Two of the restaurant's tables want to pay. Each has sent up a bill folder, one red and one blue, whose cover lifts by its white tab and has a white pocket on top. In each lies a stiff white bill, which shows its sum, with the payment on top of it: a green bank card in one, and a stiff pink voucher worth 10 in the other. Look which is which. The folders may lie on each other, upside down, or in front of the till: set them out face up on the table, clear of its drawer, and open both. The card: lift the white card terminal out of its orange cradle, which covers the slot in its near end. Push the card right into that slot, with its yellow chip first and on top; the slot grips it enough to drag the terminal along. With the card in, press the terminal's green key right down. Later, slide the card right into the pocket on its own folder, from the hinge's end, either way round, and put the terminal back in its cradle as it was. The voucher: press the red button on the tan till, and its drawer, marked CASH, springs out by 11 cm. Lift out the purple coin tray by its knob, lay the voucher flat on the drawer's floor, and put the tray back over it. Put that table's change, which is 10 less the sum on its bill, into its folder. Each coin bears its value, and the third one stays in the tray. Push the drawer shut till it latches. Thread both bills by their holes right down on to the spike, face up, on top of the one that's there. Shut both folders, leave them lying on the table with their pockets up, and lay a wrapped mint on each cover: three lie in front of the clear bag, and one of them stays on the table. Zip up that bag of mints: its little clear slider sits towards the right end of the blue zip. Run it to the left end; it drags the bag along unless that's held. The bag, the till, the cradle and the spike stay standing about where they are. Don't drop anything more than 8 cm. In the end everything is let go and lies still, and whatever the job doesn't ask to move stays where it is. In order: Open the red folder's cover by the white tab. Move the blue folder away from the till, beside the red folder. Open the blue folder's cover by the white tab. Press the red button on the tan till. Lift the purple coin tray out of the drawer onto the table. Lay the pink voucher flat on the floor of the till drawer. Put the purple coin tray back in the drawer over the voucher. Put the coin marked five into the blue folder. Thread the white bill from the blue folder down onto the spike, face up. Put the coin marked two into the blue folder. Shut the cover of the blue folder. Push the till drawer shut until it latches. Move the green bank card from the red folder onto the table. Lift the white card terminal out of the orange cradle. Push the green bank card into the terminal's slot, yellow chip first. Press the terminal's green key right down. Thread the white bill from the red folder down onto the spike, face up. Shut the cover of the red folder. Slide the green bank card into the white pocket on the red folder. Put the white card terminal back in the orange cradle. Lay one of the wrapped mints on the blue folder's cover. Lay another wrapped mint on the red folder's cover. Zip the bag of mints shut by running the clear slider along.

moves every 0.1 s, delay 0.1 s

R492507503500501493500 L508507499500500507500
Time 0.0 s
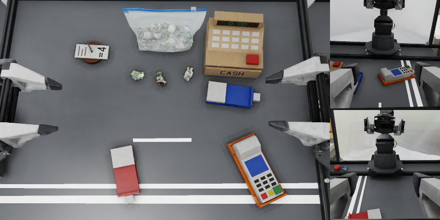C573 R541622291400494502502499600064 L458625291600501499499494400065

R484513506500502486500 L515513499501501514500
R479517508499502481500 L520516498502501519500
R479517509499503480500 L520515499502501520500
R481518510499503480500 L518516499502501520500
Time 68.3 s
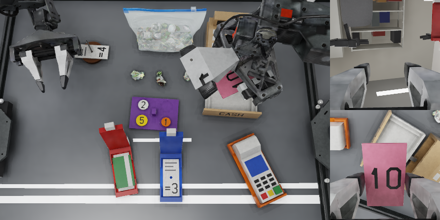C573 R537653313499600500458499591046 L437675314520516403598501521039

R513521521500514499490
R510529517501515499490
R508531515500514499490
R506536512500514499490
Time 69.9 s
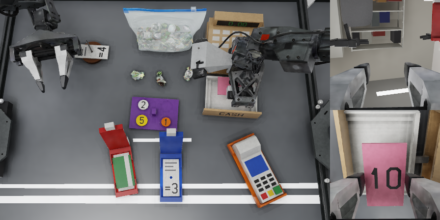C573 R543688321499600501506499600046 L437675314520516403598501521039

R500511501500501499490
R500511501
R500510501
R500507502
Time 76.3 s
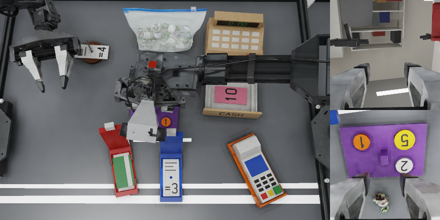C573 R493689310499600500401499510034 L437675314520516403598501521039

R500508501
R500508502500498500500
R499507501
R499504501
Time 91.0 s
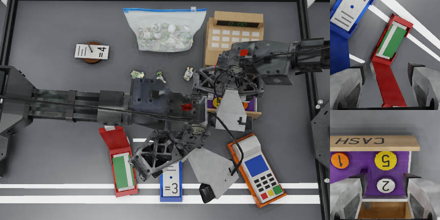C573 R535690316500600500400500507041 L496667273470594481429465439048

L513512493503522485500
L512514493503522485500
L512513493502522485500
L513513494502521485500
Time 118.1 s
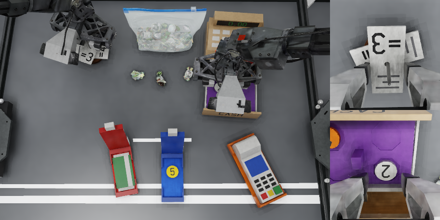C573 R536696326499600499400499506037 L450698353498600501406498534039

R501509500 L495514497
R500504500 L495507497
R499503500 L497502499
R499502501 L499499500499501499490
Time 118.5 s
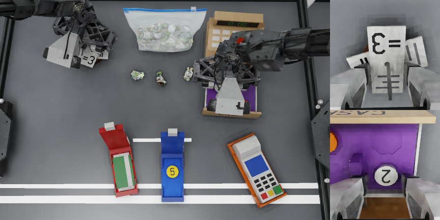C573 R536699326499600500400499506037 L450703352498600500406498534039

R499502501500500500463 L498500500499501500516
R499502501500500500463 L498500499499500500516
R499502501500500500475 L498500499500500500514
R499502500500500500475 L497500500
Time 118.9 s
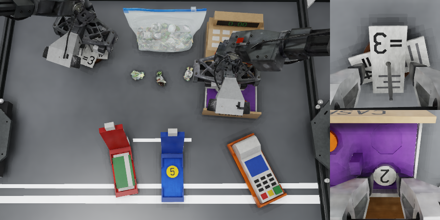C573 R536699326499600500400499506026 L451703352499600500406499534052

R499502500500500500475 L497500500
R499502500 L497500500
R499502500 L497500499
R499502500 L496501499
R499502500 L497500499
R499502501 L497500499
R499502500 L496500499
R499502500 L498485500
R499502500 L498473501500500500500
R499502501 L500465502501500498500
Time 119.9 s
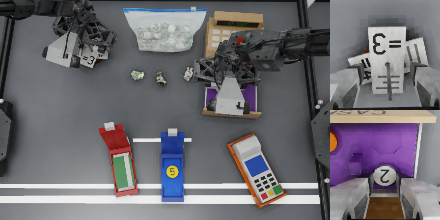C573 R536699326499600500400499506026 L450702352498600499406498534053

R499502500 L501467503502500498500
R499502500 L500472502
R499502500 L499476502
R499502500 L499479501
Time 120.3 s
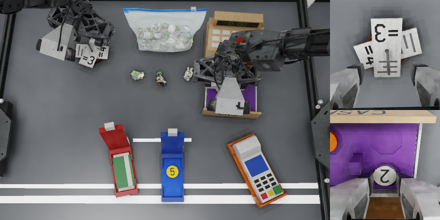C573 R536699326499600500400499506026 L450694352498600500406498534053

R499502500 L500481501
R499502500 L499483502
R499502500 L499484502
R499502500 L500485502
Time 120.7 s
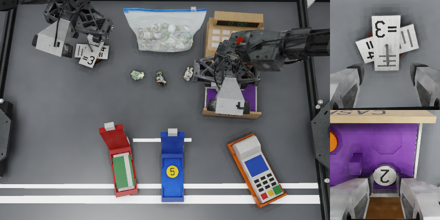C573 R536699326499600500400499506026 L450689352498600500406498535053

R499502500 L500485502
R499502500 L500486502500500499500
R499502500 L500489502
R499502500 L499492502
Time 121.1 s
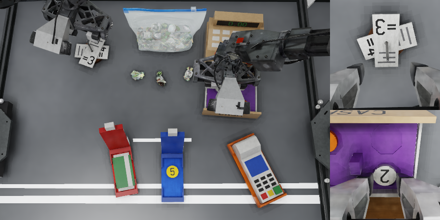C573 R536699326499600500400499506026 L450686352498600499406498535053

R499502500 L499493502
R499502500 L499493503
R499502500 L499493502
R499502500 L500494502
R498502500 L500494502
R499502500 L499494503
R499502500 L499494503
R499502500 L499495503
R499502501 L499494502
R499502500 L499494502
R499502500 L499495502
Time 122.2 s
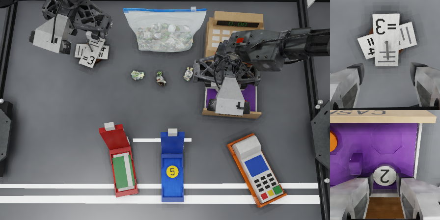C573 R536699326499600500400499506026 L450685352498600499406498535053

R498502500 L499496502
R499502500 L499496502
R499502500 L499496502
R499502500 L499496502
R499502500 L499496502
R499502500 L500497502
R499502500 L499498501
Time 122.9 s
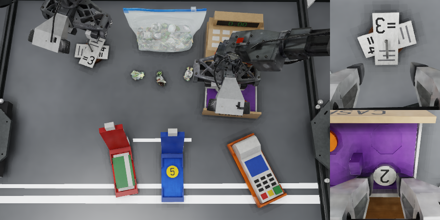C573 R536699326499600500400499506026 L450684352498600500406499535053

R499502500 L500498501
R499502500 L499498501
R499502501 L500498501
R499502500 L499498501
R499502500 L499498501
R498501500
R499502500
R499502500
R498488500501500501490 L494498487
R497474499501499502490 L489497473500500501500
R495463499501499503490 L486498461499501502500
R503460495501499503490 L486499458498501502500
R514462488 L486499458
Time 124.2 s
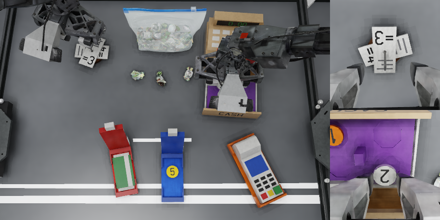C573 R537693326499600500400499506026 L447682345499600500406499534053

R522466483500498500490 L485498460
R522471475 L486498460
R520474470 L485500460
R518475466500498500490 L485499460499501503500
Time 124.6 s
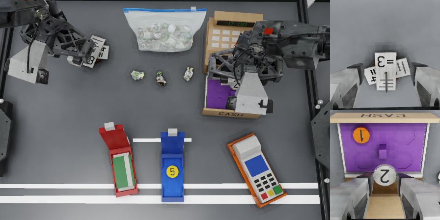C573 R543681321499600500400499506026 L443679333499600500406499534053

R512483476 L489502472499501503500
R501489474 L489502473499501503500
R493491469500498501490 L487502471499500503500
R489490460500497501490 L485500466499501503500
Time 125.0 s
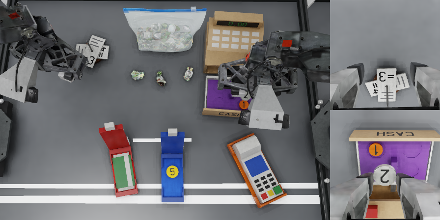C573 R547676313499600500400499506026 L440678324499600500406499534053

R490490468500497501490 L488502472498501503500
R486493469 L491505483498501503500
R482496468 L494507492499500503500
R479499461500498500490 L495507495
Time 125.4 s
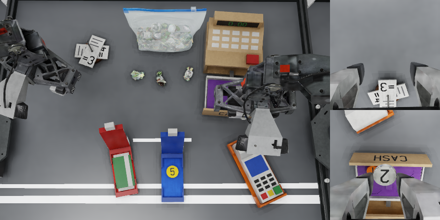C573 R543674300499600500400499504026 L437676316498600500406499535053

R483499469 L496507495
R481498471 L498506496
R478498469500498501490 L498505497499500502500
R475499463 L499504498
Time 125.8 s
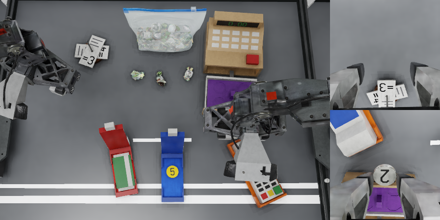C573 R538675291500600500400500503026 L437676316498600500406499534053

R481498470 L499503498500500501500
R479502473 L499504499
R474504473 L499504498
R470507470499498502490 L499505498
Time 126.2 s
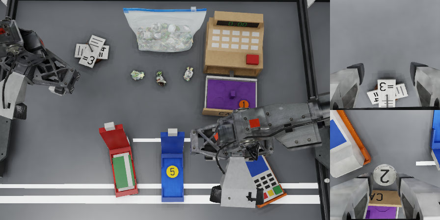C573 R531677280500600500400500502026 L437675316499600500406499534053

R477503475499498502490 L499505498
R474507480 L499505498
R469511483500499502490 L498506498
R463514481500498503490 L498506498
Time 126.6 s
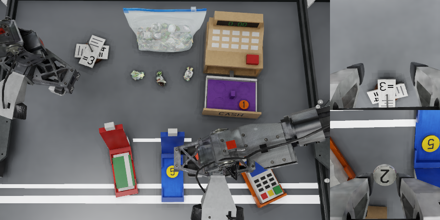C573 R523681273500600500400500500026 L437675316499600500406499534053

R474509485500498503490 L499505498
R473509486500498503490 L499506497
R471510488 L499505497
R471512488 L499505498
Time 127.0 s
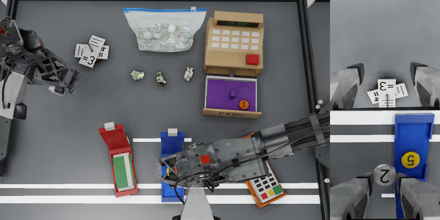C573 R514687269500600500400500499026 L437675316499600500406499534053

R474508489 L499505498
R482502492 L498506498
R488503494 L499505498
R492505496 L499506498
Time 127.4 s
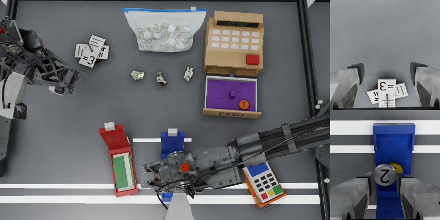C573 R508691267500600500400500499026 L437675316499600500406499534053

R493506496 L499505498
R493504496 L499506498
R493502496 L498506497
R494502496 L499506497
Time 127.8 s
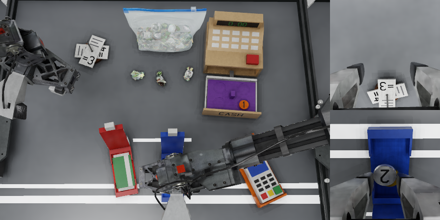C573 R506695266500600500400500499026 L437675316499600500406499534053

R494501496 L499505498
R493502496 L499505498
R495500497 L499505498
R495497497 L498506498
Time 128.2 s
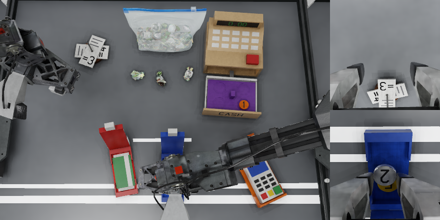C573 R506698266500600500400500499026 L437675316499600500406499534053

R495494497 L499505498
R496494497 L499505498
R496493496 L499505498
R495493496 L498505498
R496493496 L498505498
R496493496 L498505498
R495493497 L499505498
R496493497 L499505498
R495493496 L499505498
R495493496 L499505498
R495492497 L499504498
R495492497 L498505498
R496493497 L499504498
R495492496 L498505498
R496493496 L499504498
R496493497 L498505498
R494498496 L499504498
R492502495 L498505498
R494508497 L498504498
R498512499500500500490 L498504497
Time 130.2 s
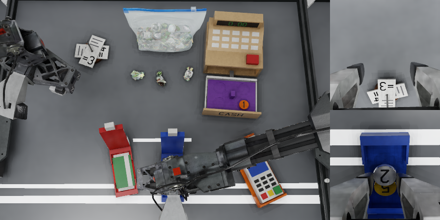C573 R505700266500600500400500499026 L437676316499600501406499534053

R499506499 L498504497
R500502499 L498505498
R500500499 L499504498
L499504498
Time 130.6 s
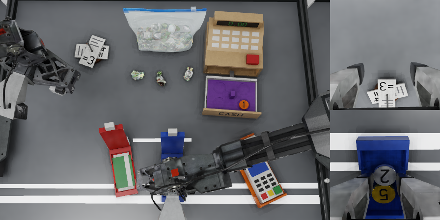C573 R504703266500600500400500499026 L437676316499600501406499534053

R500499499500500500514 L498505498
R501499499500500500508 L498505498
R501499499500500500506 L498504498
R500498499 L498504498
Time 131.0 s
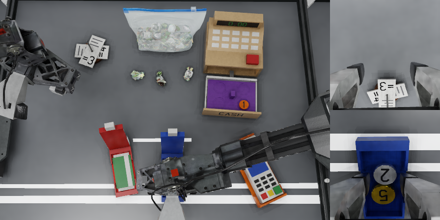C573 R504703266500600500400500499034 L437676316499600501406499534053

R501498499 L498504498
R500498499 L498505498
R497474500499502502500 L499505497
R493451500498504503500 L499503498
R493449500497511499500 L499503498
R494458501496517496500 L498503498
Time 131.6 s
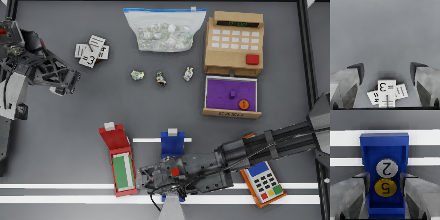C573 R505697265501600499400501502034 L437676316499600500406499534053

R498470503496520493500 L498503499
R497472504496521493500 L499503499
R497474504496521492508 L499503499
R498477504496521492508 L498503498
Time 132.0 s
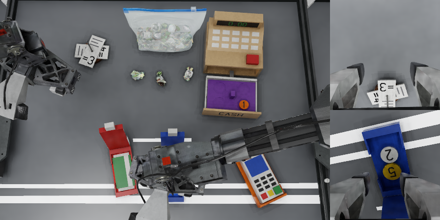C573 R505688266509599494404510525035 L437676316499600500406499534053

R498476504495521492505 L499503499
R498477503495521492500 L499503499
R497476503495520492500 L498503499
R498477503496520492500 L498503499
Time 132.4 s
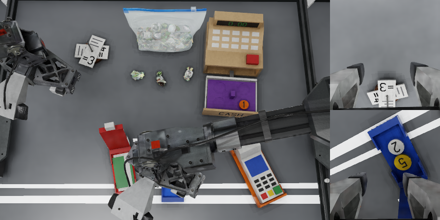C573 R505681267518597487415522549041 L437676316499600500406499534053

R498476503496521493500 L498503498
R498475503495521493500 L498503498
R497476503495520493500 L499503499
R498476504495520492500 L498503499
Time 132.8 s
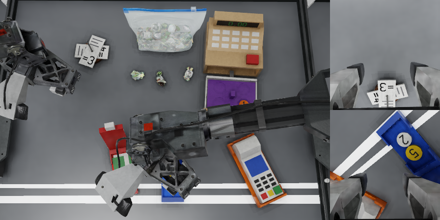C573 R505675267524594477434533567041 L437676316499600500406499534053

R498476504495520492500 L499503499
R498478504495520492500 L499503498
R498478505495520492500 L499503499
R498478505495519492500 L498503498
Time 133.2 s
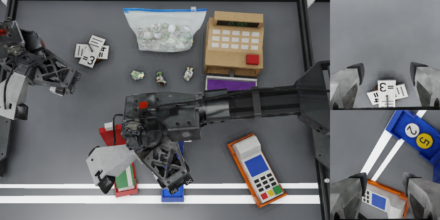C573 R505670268527591468454541579041 L437676316499600500406499534053

R498478507495519492500 L498503499
R498478508495519491500 L499503499
R498481508495519491500 L498503499
R498480509495519491500 L499503499
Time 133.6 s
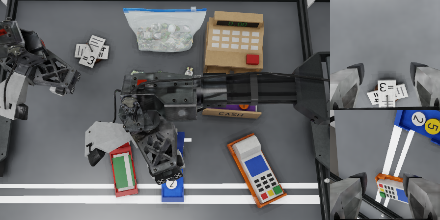C573 R505664270530585456484550585041 L437676316499600500406499534053

R498482510495519491500 L498503498
R498482510495519490500 L499503499
R499484511495518489500 L499503499
R500486512494518489500 L499503499
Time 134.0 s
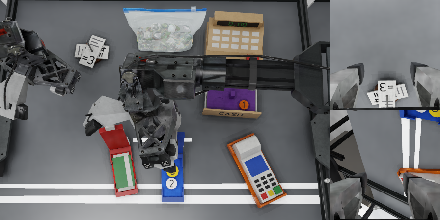C573 R505660273530578445512554584041 L437676316499600500406499534053

R500487514494518489500 L498503499
R500488515494517488500 L498503498
R501490516494517487500 L499503499
R501491516493516487500 L498503499
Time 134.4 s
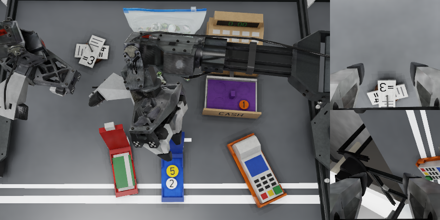C573 R505657278528571435539554575041 L437676316499600500406499534053

R500492518493516488500 L498503498
R501494519493516487500 L499503499
R501496520493516486500 L499503499
R501496520493516486500 L499503498
